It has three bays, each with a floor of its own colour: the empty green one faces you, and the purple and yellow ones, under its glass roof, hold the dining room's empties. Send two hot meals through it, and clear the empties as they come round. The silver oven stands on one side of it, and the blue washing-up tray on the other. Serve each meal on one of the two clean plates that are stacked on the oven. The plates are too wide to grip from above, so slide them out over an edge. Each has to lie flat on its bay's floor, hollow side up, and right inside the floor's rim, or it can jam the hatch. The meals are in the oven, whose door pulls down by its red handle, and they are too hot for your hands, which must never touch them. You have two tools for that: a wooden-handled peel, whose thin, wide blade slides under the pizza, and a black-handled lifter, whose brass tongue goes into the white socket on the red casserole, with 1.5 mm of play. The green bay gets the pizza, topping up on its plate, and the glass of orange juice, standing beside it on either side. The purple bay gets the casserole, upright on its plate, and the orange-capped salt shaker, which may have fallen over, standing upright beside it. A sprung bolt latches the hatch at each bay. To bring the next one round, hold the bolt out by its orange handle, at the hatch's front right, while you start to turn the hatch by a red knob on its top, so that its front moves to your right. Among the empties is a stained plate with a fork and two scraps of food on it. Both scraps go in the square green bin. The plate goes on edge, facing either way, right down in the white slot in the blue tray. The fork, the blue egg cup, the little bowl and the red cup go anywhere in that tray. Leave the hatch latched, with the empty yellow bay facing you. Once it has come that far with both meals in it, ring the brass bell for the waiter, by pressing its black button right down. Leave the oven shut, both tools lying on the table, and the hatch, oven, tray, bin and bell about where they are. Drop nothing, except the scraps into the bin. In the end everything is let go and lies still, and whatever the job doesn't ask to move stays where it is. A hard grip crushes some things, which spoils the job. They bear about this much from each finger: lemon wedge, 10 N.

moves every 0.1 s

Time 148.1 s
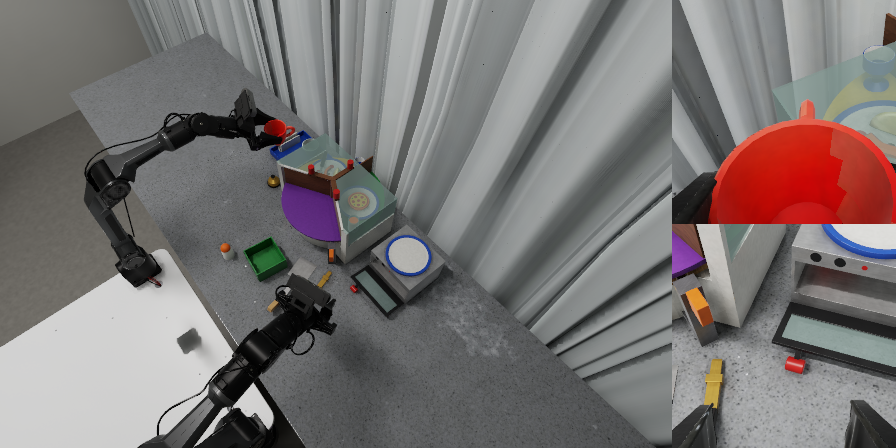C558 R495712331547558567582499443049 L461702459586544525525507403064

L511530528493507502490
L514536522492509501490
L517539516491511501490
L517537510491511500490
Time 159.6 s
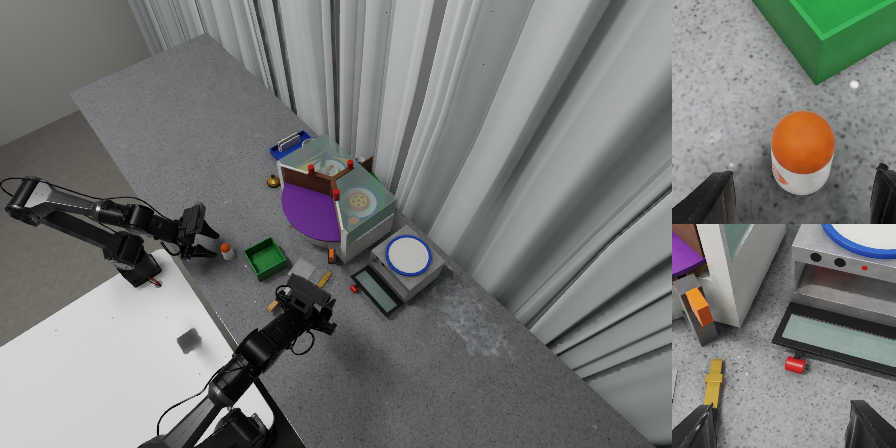C558 R495712331547558567582499443049 L417748389567574500503498400056

L513513499
L512511500499500499500
L510510500
L508508500
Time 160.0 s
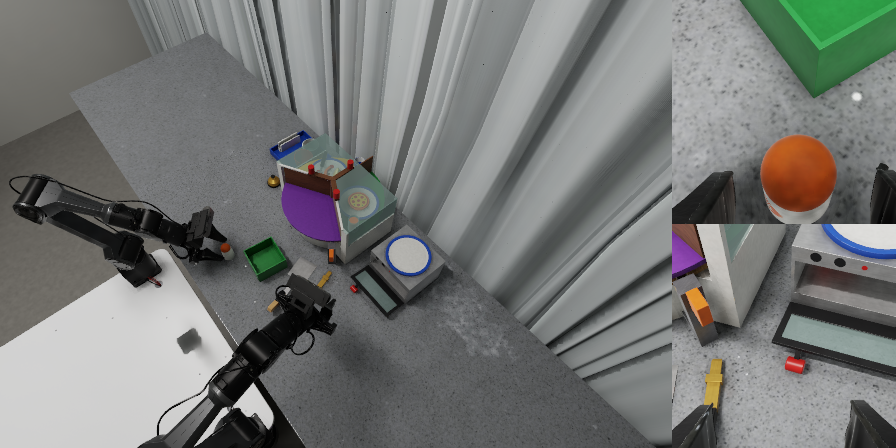C558 R495712331547558567582499443049 L421752388568574500502498400056

L505505500
L504504501
L504504501
L504504502
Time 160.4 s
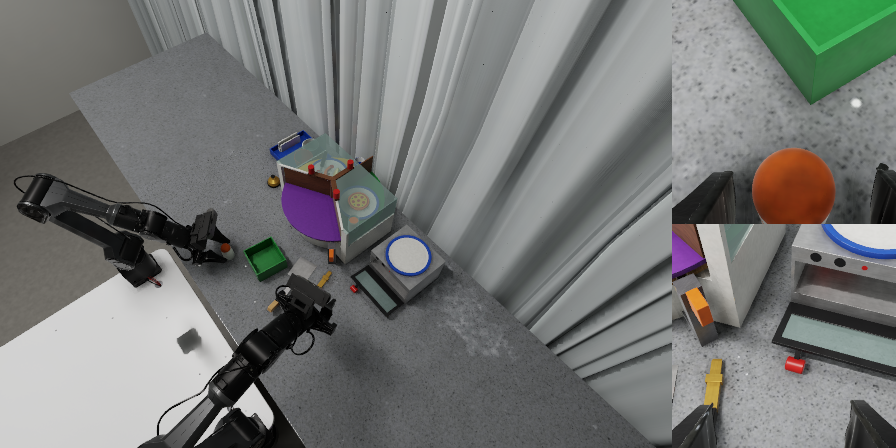C558 R495712331547558567582499443049 L422754388568574499502497400056

L504504502
L503504502
L502502502
L500500502
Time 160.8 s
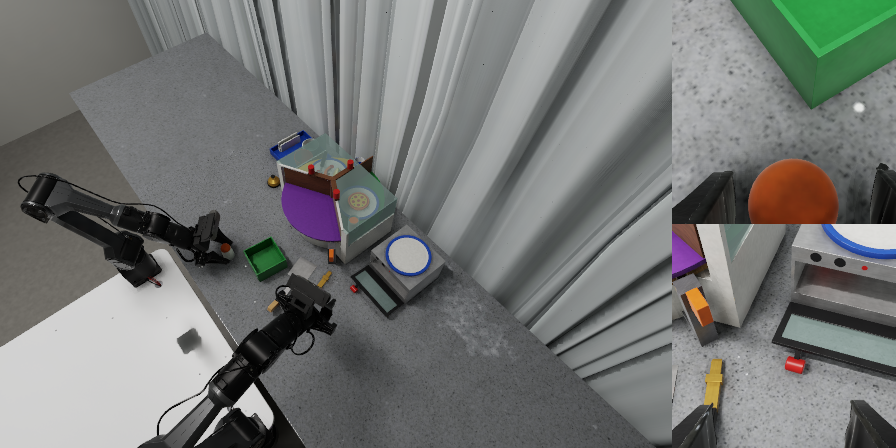C558 R495712331547558567582499443049 L424756388567574499502497400056

L499499502
L499499502
L499499502500500499467
L499499502500500499467
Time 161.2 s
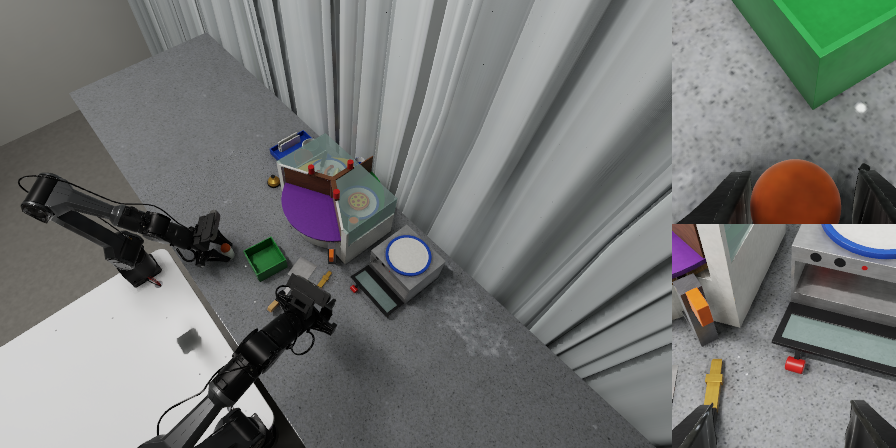C558 R495712331547558567582499443049 L424756388568574499501498400036

L499499502500500500480
L499498501500499500493
L499498500500499500493
L499499500499499500493
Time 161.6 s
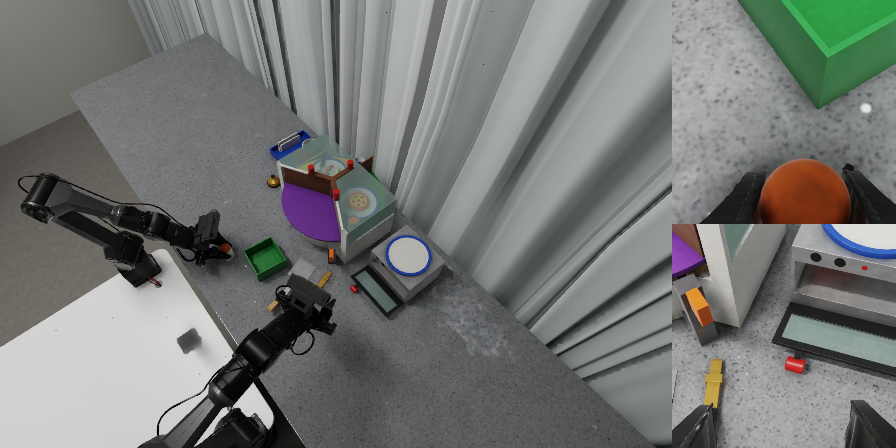C558 R495712331547558567582499443049 L424756388568574500503497400030

hold
hold
hold
hold
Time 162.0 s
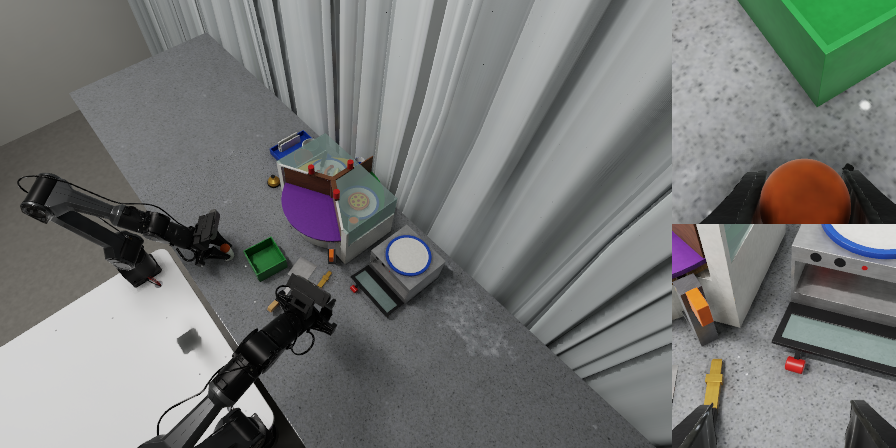C558 R495712331547558567582499443049 L423756388567574499502498400030

hold
hold
L501487500
L502476501
L513463510501497499490
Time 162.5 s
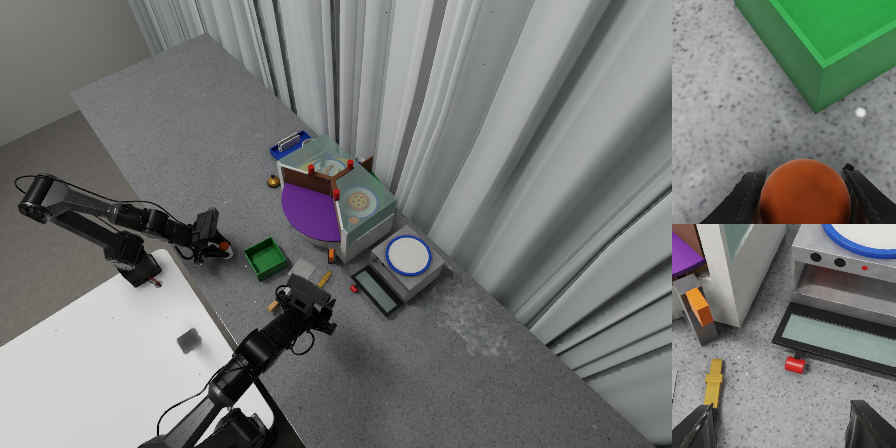C558 R495712331547558567582499443049 L424751389567574500503497400030

L523457520501493498490
L532456529501490498490
L538460535501488499490
L541464538501489500490
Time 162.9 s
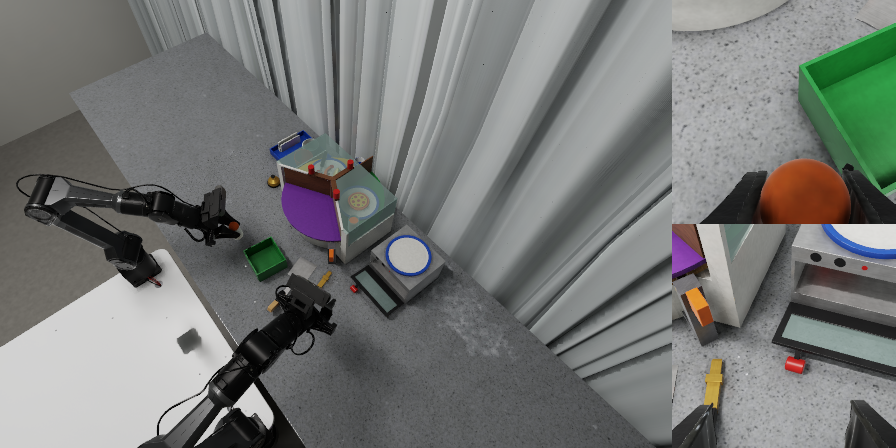C558 R495712331547558567582499443049 L434737398569572508514498401030

L542465539500489499490
L543465539500490498490
L543465539500491497490
L538469535501493497490
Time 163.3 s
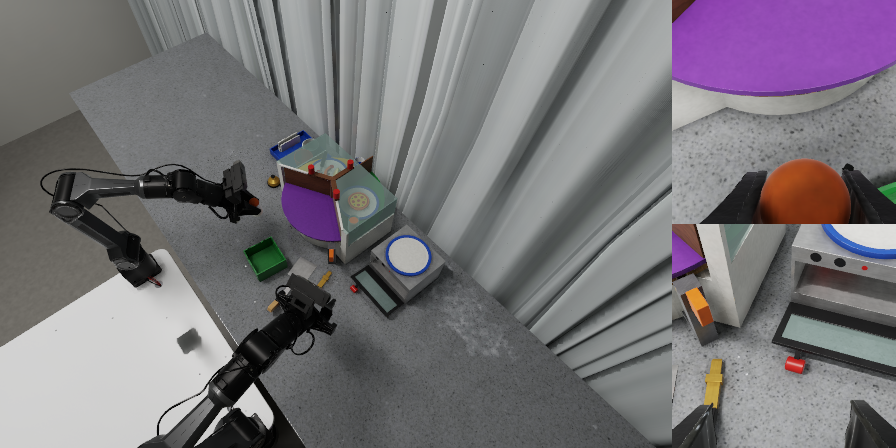C558 R495712331547558567582499443049 L449726411568571516525498403030

L533472531501494498490
L530474528501495498490
L530482528500496500490
L530489527499497502490
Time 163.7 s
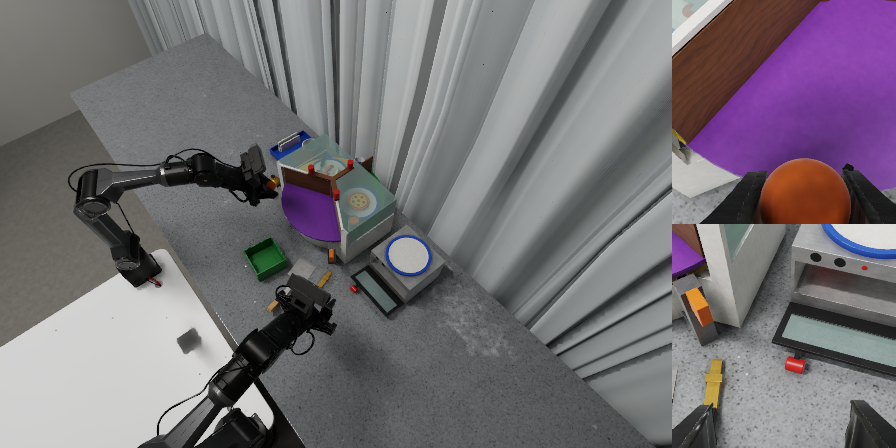C558 R495712331547558567582499443049 L460722421567572520531498405030

L528494525499497503490
L518493516
L507490508
L500486502
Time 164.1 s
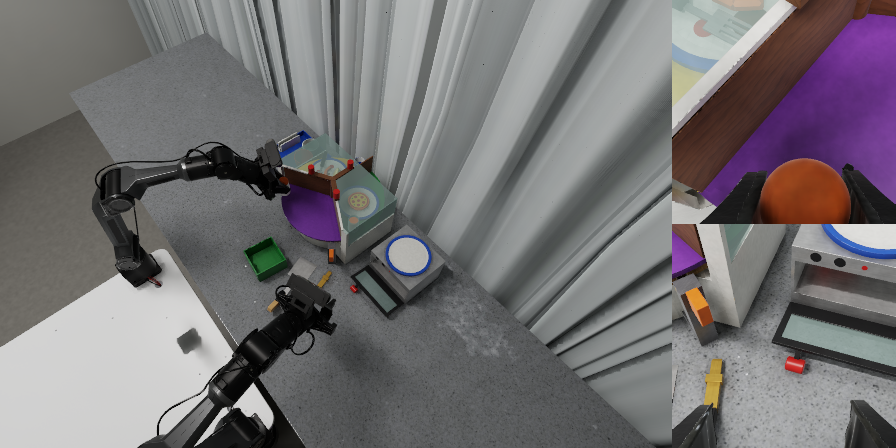C558 R495712331547558567582499443049 L467724426562576520533498406030

L498484501501500496490
L498484500501500496490
L498484500501500496490
L498485500501500497490
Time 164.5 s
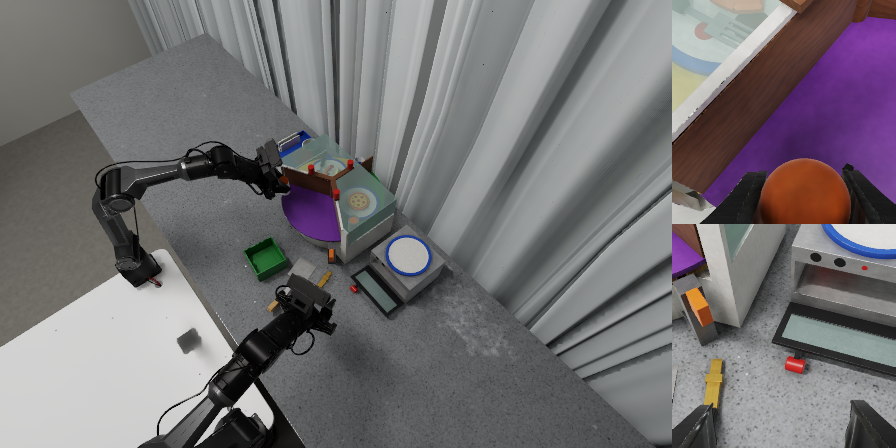C558 R495712331547558567582499443049 L467723426563575520533498406030

L498487500501500497490
L498490500
L503502502
L508511503
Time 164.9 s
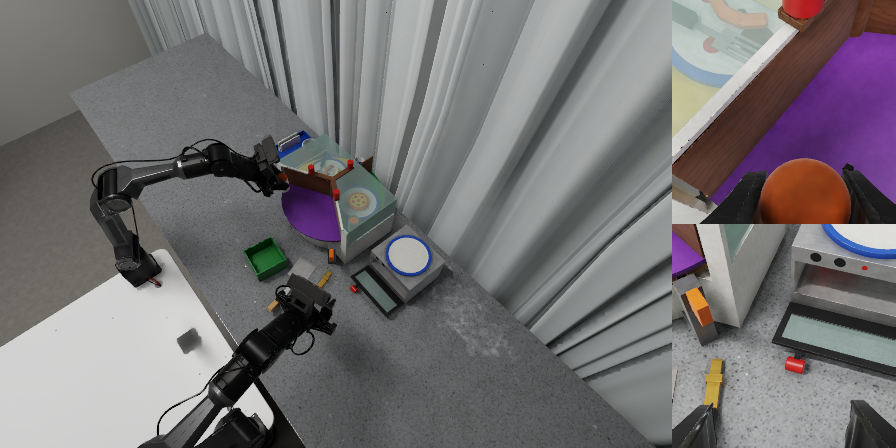C558 R495712331547558567582499443049 L466720426565573520533498406030

L509513503
L509518502
L507522502
L506520501
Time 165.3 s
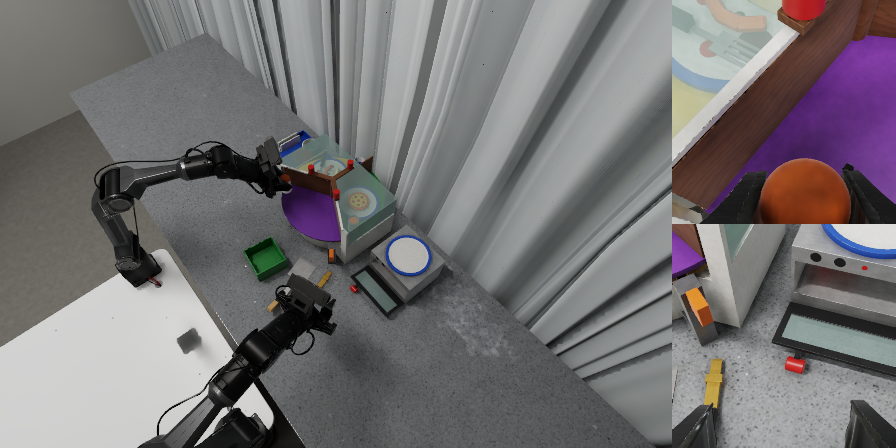C558 R495712331547558567582499443049 L468723427565573521533497405030

L505519501
L504517501
L504518500
L503516500
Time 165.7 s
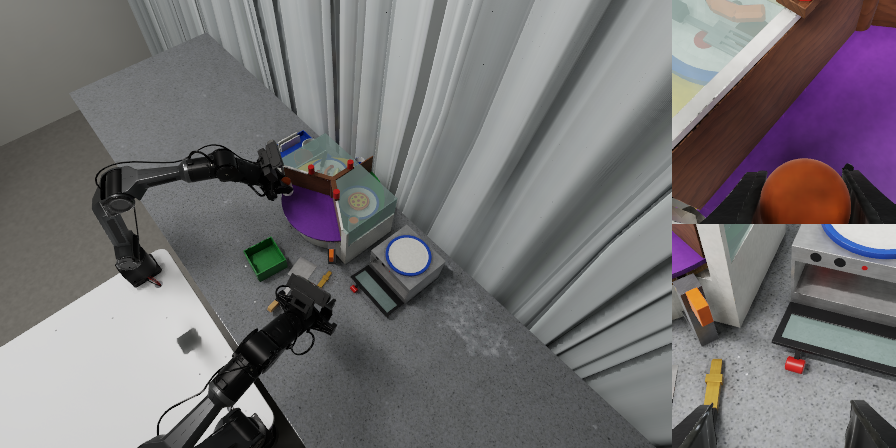C558 R495712331547558567582499443049 L468726427565573521533497405030

L503516500
L503516500
L503514500
L503512500
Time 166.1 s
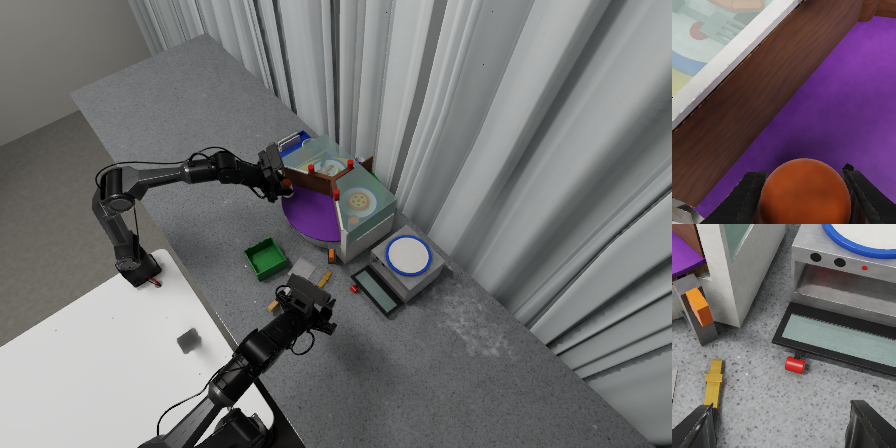C558 R495712331547558567582499443049 L468728427565573520532497405030

L503510500
L503509500
L503509500
L503510500
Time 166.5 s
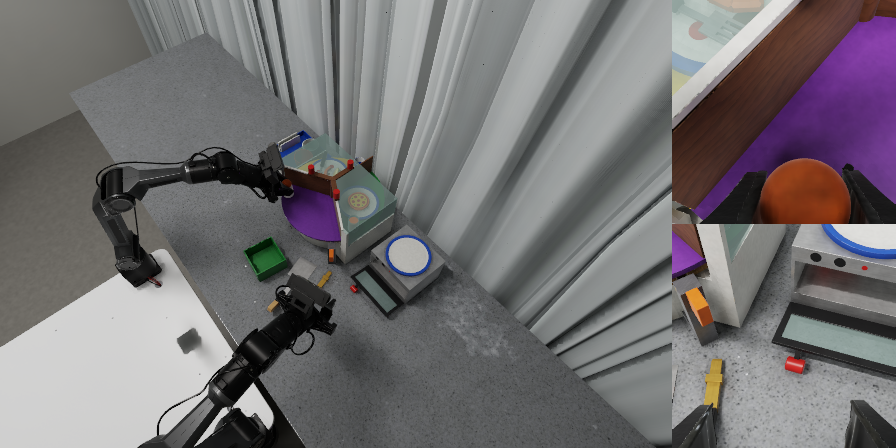C558 R495712331547558567582499443049 L468729427565573520532497405030

L502508500
L501505500
hold
hold
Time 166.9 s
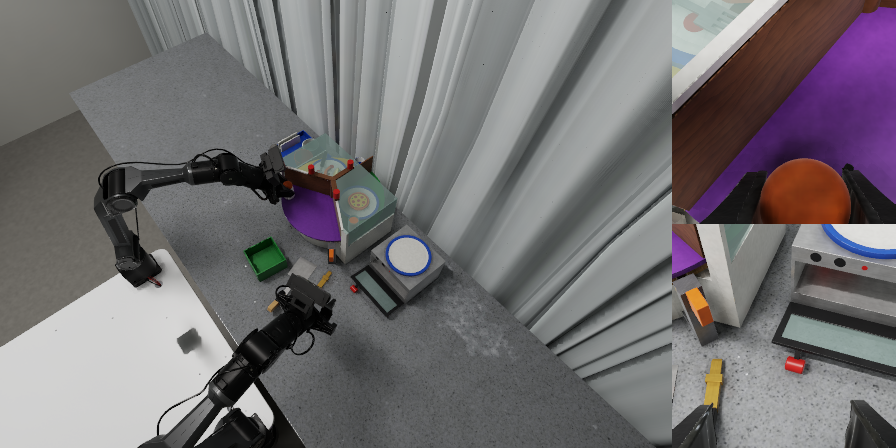C558 R495712331547558567582499443049 L469730427565574520533498405030

hold
L500500499500500500514
L500500499500500500513
L500500500500500500509
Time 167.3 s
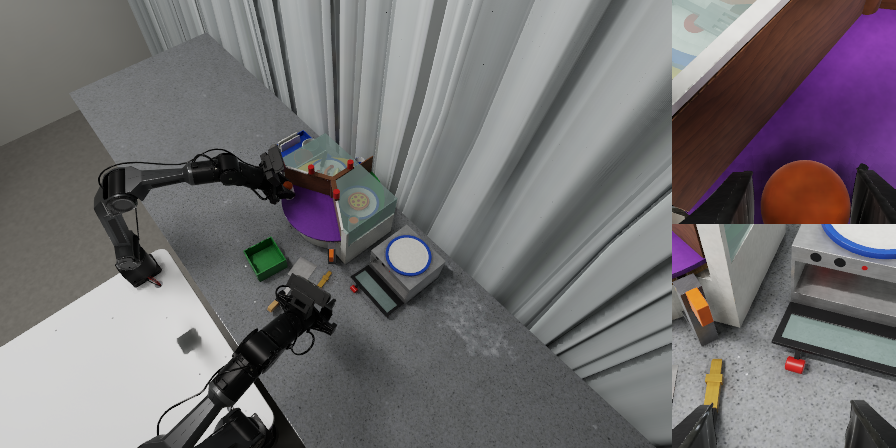C558 R495712331547558567582499443049 L469730427565573520533497406041

hold
hold
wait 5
R509504505496497495516 L494492498
R517508511491493489516 L488483496
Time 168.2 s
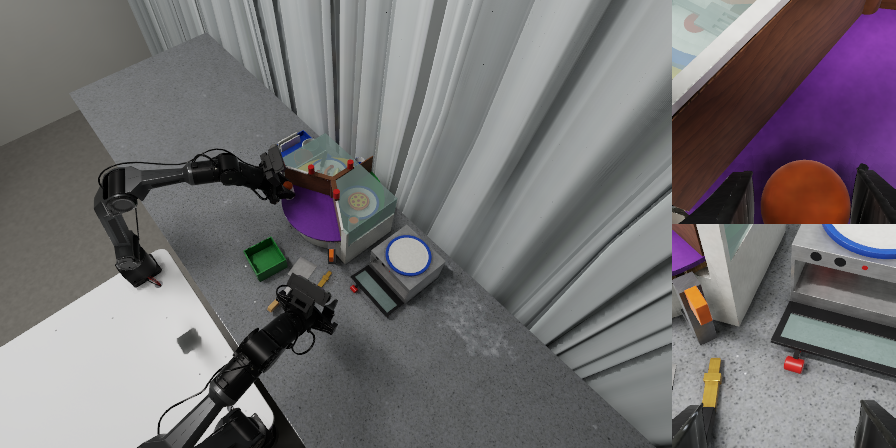C558 R496713332547559566583496445060 L469730427565574520533497406041

R525511515487490484509 L479477495
R528510517486489481500 L472472494
R527506515487490482500 L463478495500499500500
R525503513489491483500 L457486497
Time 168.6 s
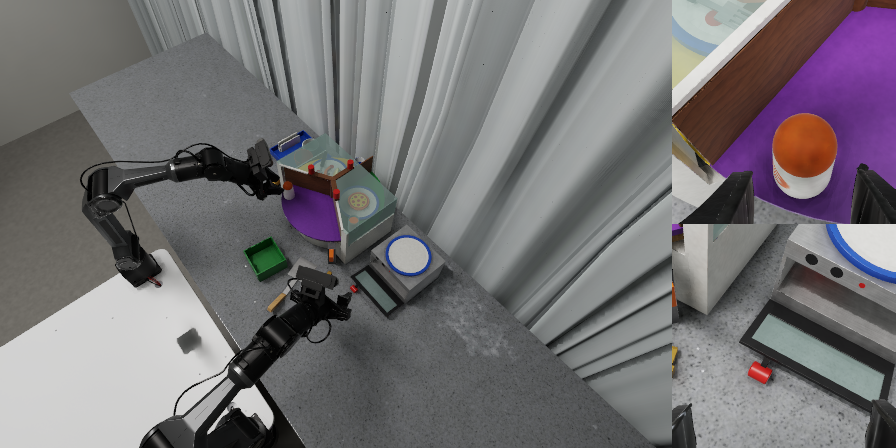C558 R504718338548561563587475458065 L460722425565573521533497406041

R521500510491492485500 L457493499500498501500
R520499510491492485500 L457494500501498500508
R521499510491492485500 L457494499501497498508
R521498509492493485500 L459495500501497498500
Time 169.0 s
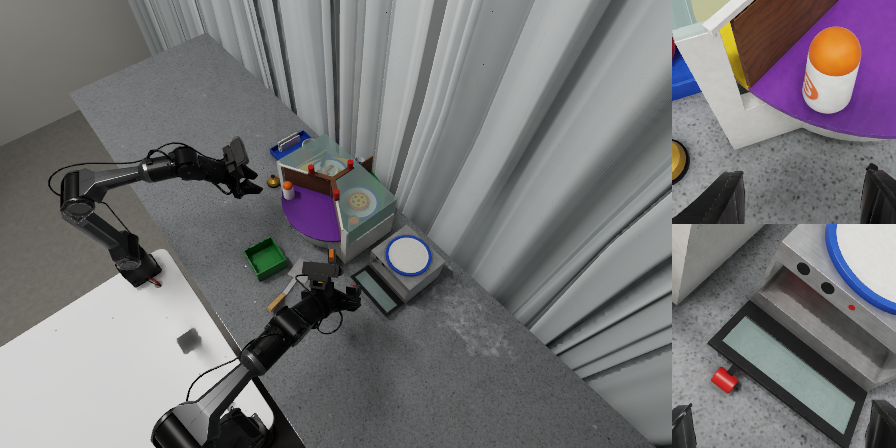C558 R510721342550562561587460470065 L445719425565572523536497407048

R521498509492493485500 L460494501502497496500
R521498509492492485500 L460494501502497496500
R520497508492492485500 L463495501502497496500
R523497510491491483500 L466493501502497495500
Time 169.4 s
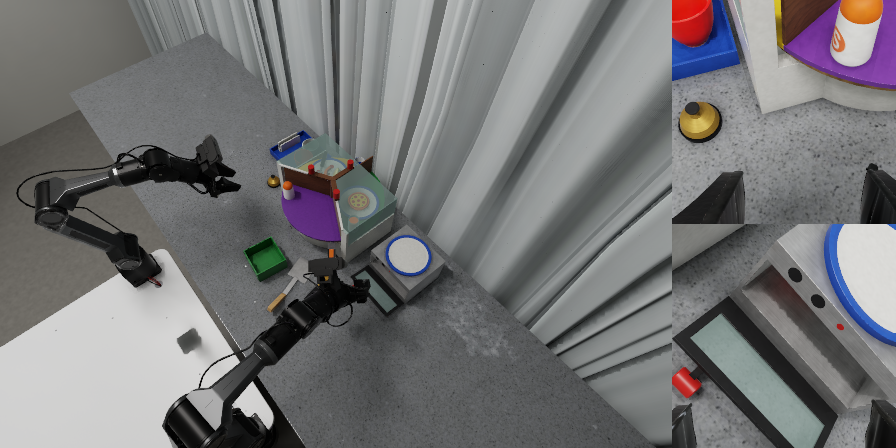C558 R515724347552562559583447483065 L430716424568568527540497408048

R526497512489490482500 L468492501503497495500
R529497513488489479500 L469491500503497494500
R529497513488488479500 L470492500503497494500
R529496513488488478500 L482498501502498497500
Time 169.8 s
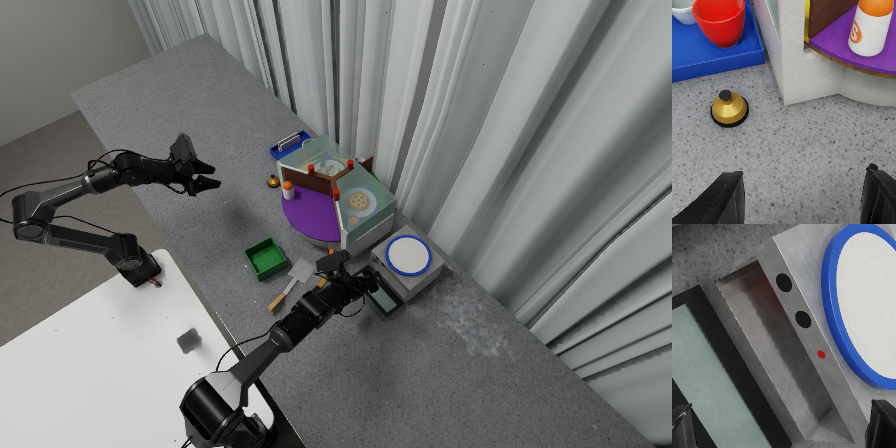C558 R524728353554561557573432503065 L418710423573561533543497410048

R529494513488488478500 L495502502
R529492513489488478500 L504506503
R528491512489489478500 L506507503
R520487508493492483500 L506507504
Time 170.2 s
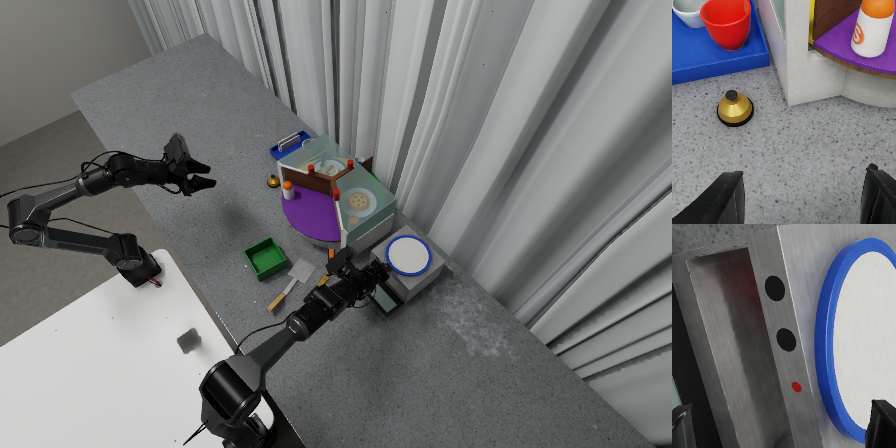C558 R532732359557559557558422523065 L417710423573559533543497410048

R515487505495494487500 L506507504
R512487503497495489500 L506507503
R512488503497496490500 L505506503
R511487502498497491500 L503504502
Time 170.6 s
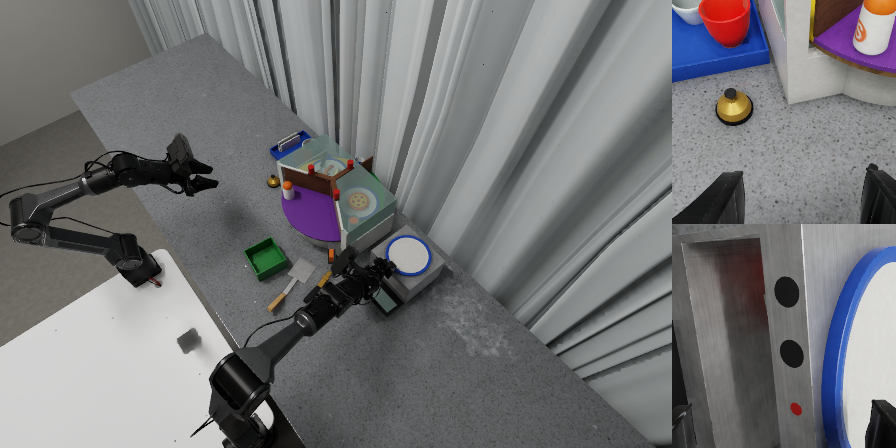C558 R535736361558559556552420531065 L418711424573560533543497410048

R509485501499497492500 L501502501
R508483500500497492500
R508482500500497492500
R507482501501498493500
